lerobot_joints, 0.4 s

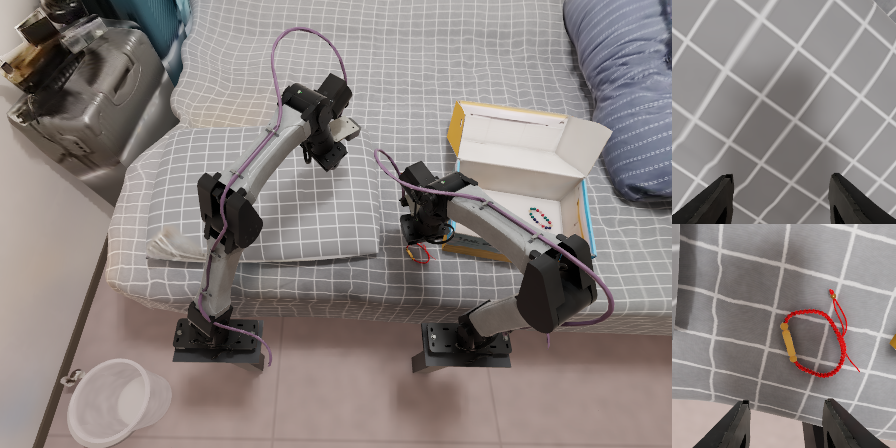R joints 31 84 62 -63 2 18, 228 -180 121, 8 1 -100, 22 -98 1, 33. L joints -34 125 133 -82 -1 14, 396 47 215, 24 -14 -96, -73 -68 -8, 45. Camera -153 29 924, 46 -1 -89, 1 -100 2
{"right_j1.pos": 30.6, "right_j2.pos": 84.5, "right_j3.pos": 62.1, "right_j4.pos": -63.5, "right_j5.pos": 1.6, "right_j6.pos": 17.7, "right_grip.pos": 37, "left_j1.pos": -33.9, "left_j2.pos": 125.0, "left_j3.pos": 133.3, "left_j4.pos": -81.9, "left_j5.pos": -0.8, "left_j6.pos": 13.7, "left_grip.pos": 51}

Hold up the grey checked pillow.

{"right_j1.pos": 30.6, "right_j2.pos": 84.7, "right_j3.pos": 62.1, "right_j4.pos": -63.9, "right_j5.pos": 1.3, "right_j6.pos": 17.6, "right_grip.pos": 37, "left_j1.pos": -35.2, "left_j2.pos": 128.8, "left_j3.pos": 137.6, "left_j4.pos": -82.4, "left_j5.pos": 0.4, "left_j6.pos": 15.6, "left_grip.pos": 50}
